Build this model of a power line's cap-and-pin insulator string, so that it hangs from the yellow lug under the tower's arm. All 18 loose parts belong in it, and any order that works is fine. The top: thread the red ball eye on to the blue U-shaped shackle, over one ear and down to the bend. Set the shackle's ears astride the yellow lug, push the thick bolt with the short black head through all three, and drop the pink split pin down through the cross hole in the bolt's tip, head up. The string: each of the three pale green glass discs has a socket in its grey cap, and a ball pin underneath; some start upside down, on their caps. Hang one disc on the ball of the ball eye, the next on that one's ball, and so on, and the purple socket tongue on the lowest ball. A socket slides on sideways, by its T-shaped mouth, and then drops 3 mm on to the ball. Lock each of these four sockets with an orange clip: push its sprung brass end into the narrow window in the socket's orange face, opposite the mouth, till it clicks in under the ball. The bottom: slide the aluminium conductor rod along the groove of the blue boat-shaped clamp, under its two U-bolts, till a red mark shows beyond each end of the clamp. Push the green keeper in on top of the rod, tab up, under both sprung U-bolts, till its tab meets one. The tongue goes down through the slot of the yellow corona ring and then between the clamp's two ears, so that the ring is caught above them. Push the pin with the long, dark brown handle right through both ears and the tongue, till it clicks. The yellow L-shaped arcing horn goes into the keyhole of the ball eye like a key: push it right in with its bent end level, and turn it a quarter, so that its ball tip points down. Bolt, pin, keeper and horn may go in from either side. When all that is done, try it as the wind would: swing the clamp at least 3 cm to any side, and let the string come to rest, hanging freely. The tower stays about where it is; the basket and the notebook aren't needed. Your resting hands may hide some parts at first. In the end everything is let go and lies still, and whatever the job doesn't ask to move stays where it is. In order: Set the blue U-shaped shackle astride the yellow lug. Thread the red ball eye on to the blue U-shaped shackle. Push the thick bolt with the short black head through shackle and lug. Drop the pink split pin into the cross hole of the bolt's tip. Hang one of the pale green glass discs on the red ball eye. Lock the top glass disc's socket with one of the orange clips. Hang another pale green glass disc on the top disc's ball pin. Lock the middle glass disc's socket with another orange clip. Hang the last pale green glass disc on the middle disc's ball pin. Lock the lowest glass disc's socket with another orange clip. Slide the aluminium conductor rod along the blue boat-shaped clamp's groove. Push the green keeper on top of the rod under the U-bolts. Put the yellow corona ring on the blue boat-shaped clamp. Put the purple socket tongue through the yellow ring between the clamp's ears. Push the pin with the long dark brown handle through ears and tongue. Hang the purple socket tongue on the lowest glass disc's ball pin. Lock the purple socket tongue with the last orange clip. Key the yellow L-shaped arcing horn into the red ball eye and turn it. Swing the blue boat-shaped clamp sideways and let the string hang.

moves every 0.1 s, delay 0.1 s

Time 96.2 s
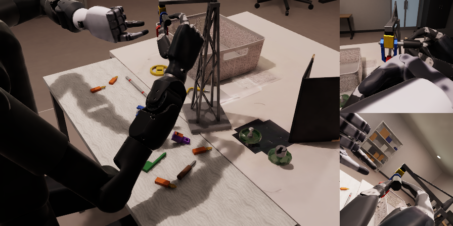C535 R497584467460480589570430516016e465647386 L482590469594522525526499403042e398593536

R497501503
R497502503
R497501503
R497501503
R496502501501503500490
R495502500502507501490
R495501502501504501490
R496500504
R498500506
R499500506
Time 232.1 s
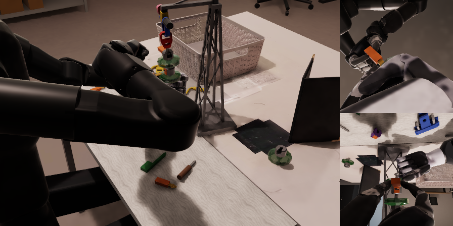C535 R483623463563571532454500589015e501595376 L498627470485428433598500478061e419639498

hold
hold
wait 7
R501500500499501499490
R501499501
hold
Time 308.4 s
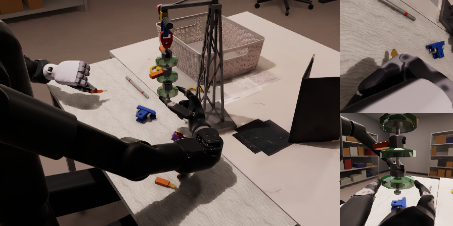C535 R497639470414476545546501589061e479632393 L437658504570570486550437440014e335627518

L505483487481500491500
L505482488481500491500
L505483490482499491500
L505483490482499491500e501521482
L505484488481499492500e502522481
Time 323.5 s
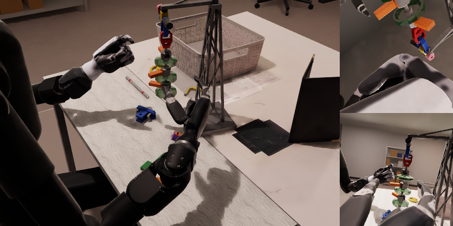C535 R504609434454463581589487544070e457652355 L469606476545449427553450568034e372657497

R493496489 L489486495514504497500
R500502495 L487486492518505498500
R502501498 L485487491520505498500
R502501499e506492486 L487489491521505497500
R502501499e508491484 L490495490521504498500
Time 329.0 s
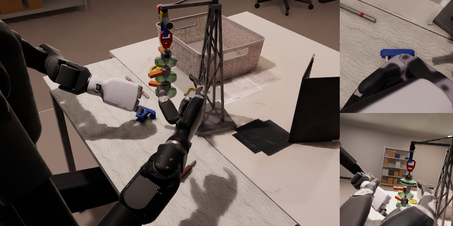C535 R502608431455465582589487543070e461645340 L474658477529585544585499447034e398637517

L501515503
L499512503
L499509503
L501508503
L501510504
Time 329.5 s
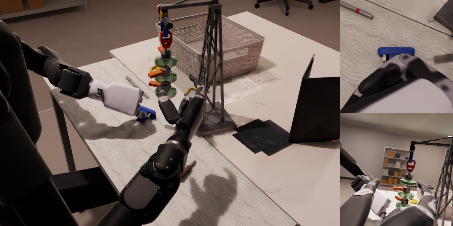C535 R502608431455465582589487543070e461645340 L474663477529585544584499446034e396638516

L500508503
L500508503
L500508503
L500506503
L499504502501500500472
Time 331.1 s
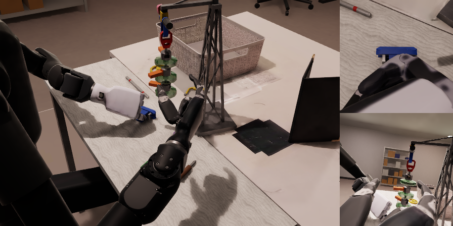C535 R502608431455465582589487543070e461645340 L475666479529585544584499446022e394639516

L499490499
L499479500
L495477497495500503500
L493476495489499504500
L488476495486498507500
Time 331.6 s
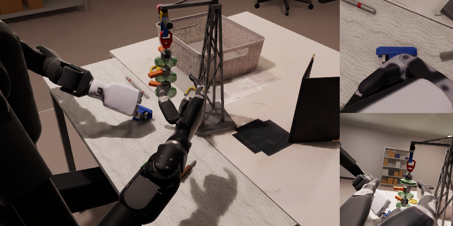C535 R502608431455465582589487543070e461645340 L471663477521590537584503446022e396637517

L484477494486498508500
L481478494488498509500
L478480493489499510500
L477481492490499511500
L476482492490499512500
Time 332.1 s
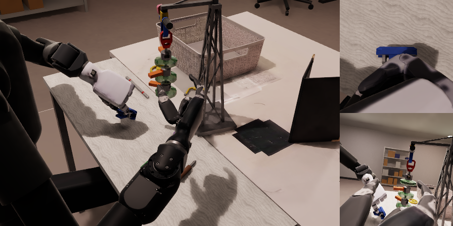C535 R502608431455465582589487543070e461645340 L460658473499598518585510448022e398632521

L487485489489499512500
L497488487489497511500
L512491484488495509500
L521493478485495508500e524491494
L525492475484495507500e523492493
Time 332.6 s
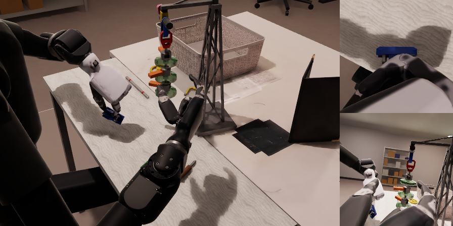C535 R502608431455465582589487543070e461645340 L455654466475597496583519448022e403628521

L525491477485495506500
L521493477484497507500
L518494479483497507500
L513498486483498507500e502502497
L509502490482499507500e496502501
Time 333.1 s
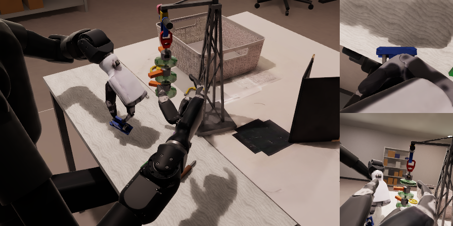C535 R502608431455465582589487543070e461645340 L463652454461585465583516447022e410628517

L505506499483499507500
L503509504484498507500
L503506506483496506500
L503504505481496505500
L504502507481495503500
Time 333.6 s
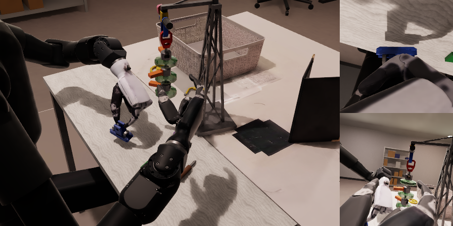C535 R502608431455465582589487543070e461645340 L464654453453565441582509444022e405632517

L505501508482494502500e483512499
L504505507486494502500
L503508506491496501500
L502507503494498500500
L502506501497499499500
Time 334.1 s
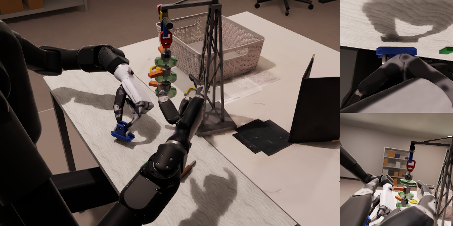C535 R502608431455465582589487543070e461645340 L466657456455549425586501449022e400637515

L502505500
L502505499
L501504498
L501502498
L501500498
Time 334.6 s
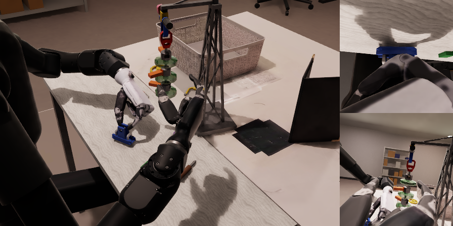C535 R502608431455465582589487543071e461645340 L466660456456548424586500450022e399638515

L502499499
L502499499
L501498499
L501498498
L501498499
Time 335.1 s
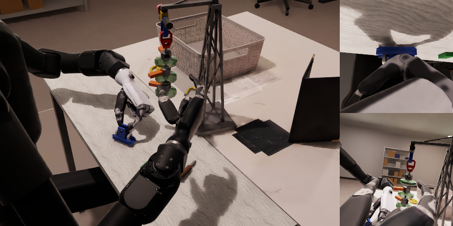C535 R502608431455465582589487543071e461645340 L466660456456548424587500450022e399639515

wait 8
L500502500501499500500
L500504500502498501500
L500504500503498501500
L500504501503498501500
L500503501502498501500
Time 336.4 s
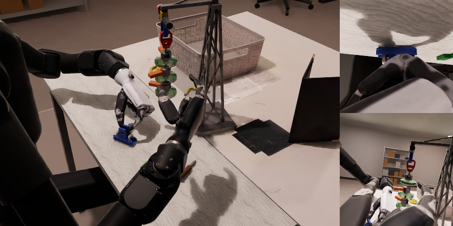C535 R502608431455465582589487543071e461645340 L467660456458551425587500451022e398639514

L501504500502498501500
L500503500
hold
L499502501
L500502501
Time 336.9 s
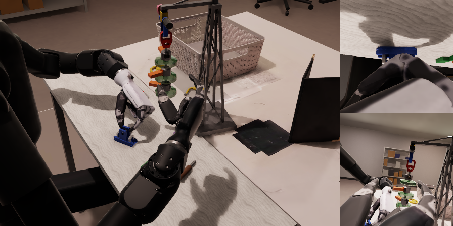C535 R502608431455465582589487543071e461645340 L467661456459553426588502452022e398639514

L500502501
L500501501
hold
L500501501500500501521
L500501500500500501521
L499501500500500500510
hold
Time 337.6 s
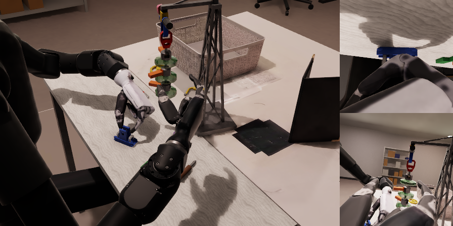C535 R502608431455465582589487543071e461645340 L467661456459552426588502453030e399638515

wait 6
L503491503
L505482507
L501479514505500499495
L498479521511500497495
L492485526516500495500
L488490528519499495500
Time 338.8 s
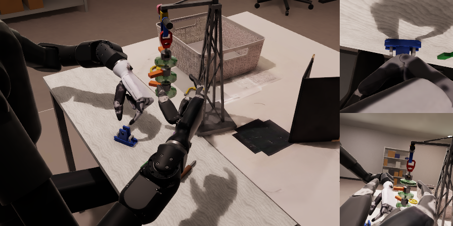C535 R502608431455465582589487543071e461645340 L466655462460561432588505453030e398633520

L485491529519498495500
L485490530519497495500
L485490531519496495500
L485489530519495495500
L485491530518494495500
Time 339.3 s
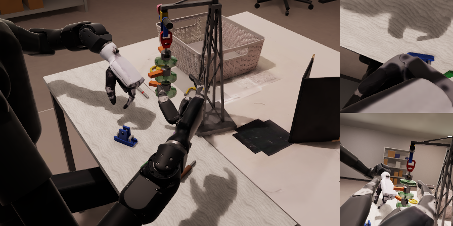C535 R502608431455465582589487543071e461645340 L460651475469581450591511461030e392625527

L485495530518493496500
L484505531517492498500
L484512530517491499500
L483518529516491500500
L481522527514492502500
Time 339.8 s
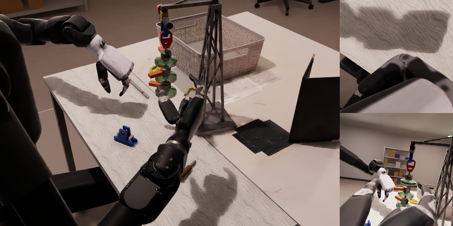C535 R502608431455465582589487543071e461645340 L454653492481595477597514480030e383619532

L485518518509495502500
L484517518510494502500e485513495
L483518523513493500500e482518492
L484516515508495501500
L483515514509496501500
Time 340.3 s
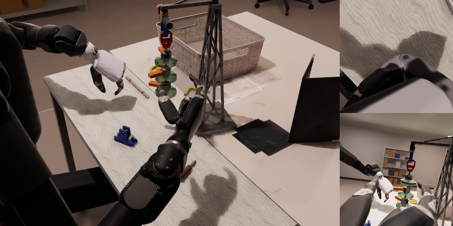C535 R502608431455465582589487543071e461645340 L447661503482598494598518494030e376623530

L482514523515494499500e480519490
L488511524516494497500e482525485
L495512518514494496500
L513505514512495493500
L524500512511495492500
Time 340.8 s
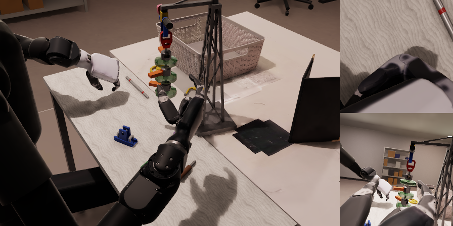C535 R502608431455465582589487543071e461645340 L446663515491597521599508508030e371632525

L522499508507496494500e512527479
L525497505506495495500e517531474
L529495508507492493500
L528497505505494494500
L530497505507492496500e530522472
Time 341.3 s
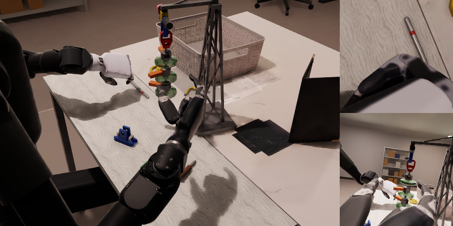C535 R502608431455465582589487543071e461645340 L458661520498594534598495518030e380642516

L535493509510488495500e539524464
L526499500503492497500
L523503496503491501500
L523500500507487502500e538514462
L520501496504492501500e529515462
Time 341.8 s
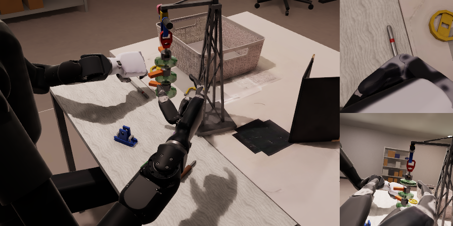C535 R502608431455465582589487543071e461645340 L469659525495588547594488533030e392649505

L516507485500492504500
L510507488503489507500
L510509485501492507500
L509508483499496506500
L505505488500496505500e515504469
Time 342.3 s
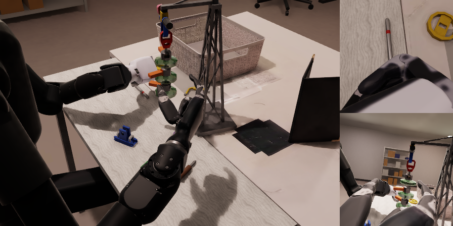C535 R502608431455465582589487543071e461645340 L475661521481584551589493545030e405654487

L503504490500496505500e513503471
L505505488499497504500
L504506490499497504500
L503504492500497504500
L503501493501497504500e510499481
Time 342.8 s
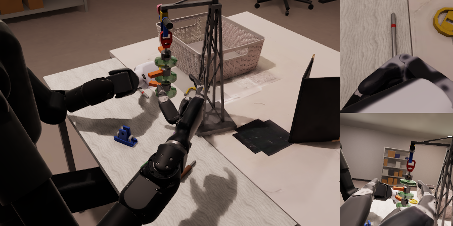C535 R502608431455465582589487543071e461645340 L476663517471581551586499551030e410655476

L502500495e507500485
L503501495
hold
hold
hold
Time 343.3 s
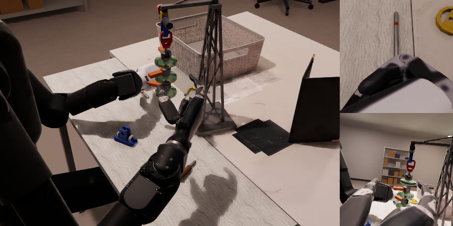C535 R502608431455465582589487543071e461645340 L476663515468580551585501553030e412655472

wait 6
L499506502
L497512503
L496514504
L495513504
L495511504
L496509503
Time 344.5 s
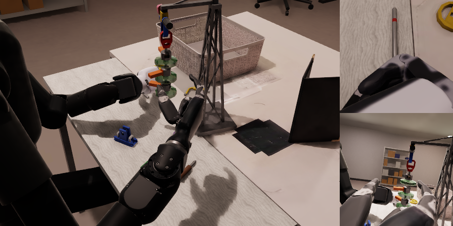C535 R502608431455465582589487543071e461645340 L476667516468580551585501552030e411656472

L496509503
L497509503
L497507503499499499487
L497505502499499500487
L498504501500500500489e498502495
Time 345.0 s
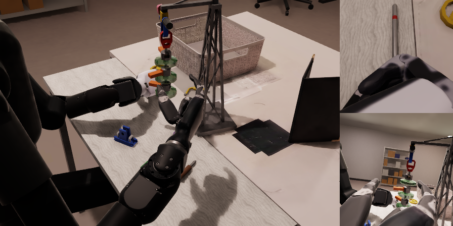C535 R502608431455465582589487543071e461645340 L476670517468580551585501552017e410656472

L499504500500500500495e498502495
L498504499499499500489
L499503499499500500493
L499502499
L498502500
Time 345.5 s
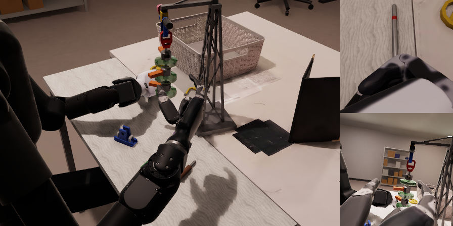C535 R502608431455465582589487543071e461645340 L476670518469580551585500552009e409657471

L498502500
L498502500
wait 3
L500490501
L501479501
L506470508503505494497
L512464515507510488497
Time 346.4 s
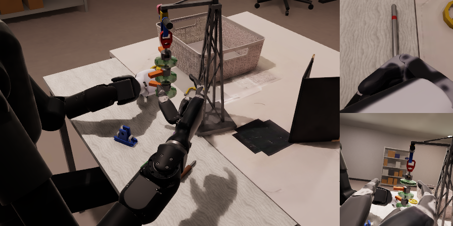C535 R502608431455465582589487543071e461645340 L476666518471581551586500550009e408657473

L510464519509512487497
L509466518509512487497
L507467512509514488497
L505467508509515489497
L503468503509516490497
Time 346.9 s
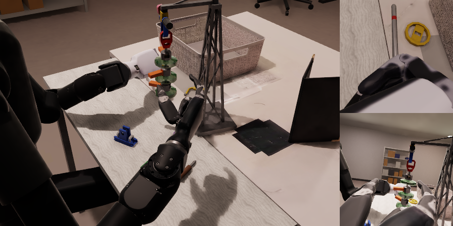C535 R502608431455465582589487543071e461645340 L481652524498577564592477531009e403657482

L501470499508516491497
L500473495508517493497e476493534
L500475492508517494497e476491536
L500477492510518495497
L501480490510518495497
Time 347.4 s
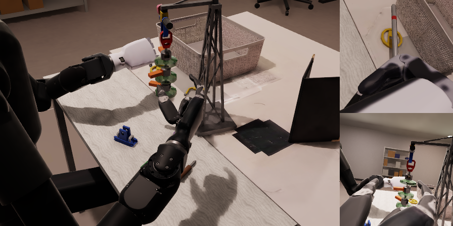C535 R502608431455465582589487543071e461645340 L482640521527568568593463499009e392655495

L501488489509517497497
L501492489509517498497
L501495489510517499497e480485527
L500498490510517500497e480483527
L499500490511517500497
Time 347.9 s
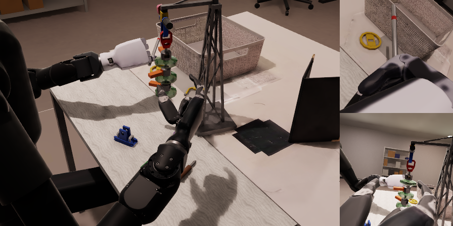C535 R502608431455465582589487543071e461645340 L483636513553555564585463462009e381650507

L497501490510517500497
L493505490509517501497
L491507491509517502497
L487509491509517503497
L485510491508517503497
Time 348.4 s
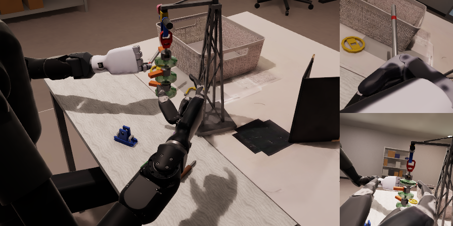C535 R502608431455465582589487543071e461645340 L481637507570548554570470435008e372644515

L481511492507518503497
L478511493507518504497
L474512494507517504497
L472512493506517504497
L471514491506517505497
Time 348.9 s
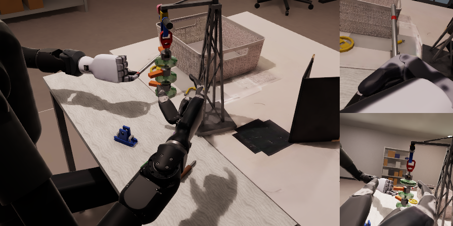C535 R502608431455465582589487543071e461645340 L470644500582547532544483412008e361634523

L470514490506517506497
L472514487505518506497
L475514485505518506497
L477515483505518506497
L478515482505518506497
